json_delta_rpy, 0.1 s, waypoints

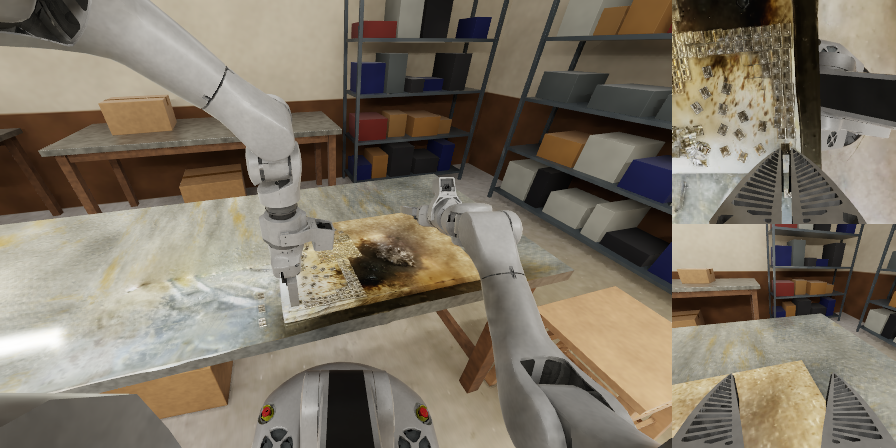R 519 -248 112, 91 -2 -42, -1 -100 2, 119. L 199 124 52, 0 0 -100, -98 -22 0, 9. Base. Camera -235 24 547, 84 0 -55, 0 -100 0

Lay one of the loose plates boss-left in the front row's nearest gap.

{"right": {"position": {"x": -0.1, "y": 0.0, "z": 0.2}}, "left": {"position": {"x": -5.7, "y": -5.2, "z": -2.8}, "rotation": {"roll": -0.1, "pitch": -0.2, "yaw": 1.3}, "grip": 0.05}, "base": {"forward": -0.4, "left": 0.1, "turn_left": 0.0}}
